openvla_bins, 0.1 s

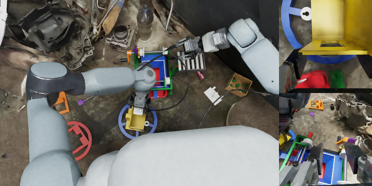R 116 -161 942, -84 17 51, -23 -97 -7, 34. L -1 80 1117, -5 46 89, -99 -15 2, 68. Camera 1194, 0 -22 -98

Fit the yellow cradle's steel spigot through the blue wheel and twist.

128 128 128 128 128 128 88 128 128 128 128 128 128 82
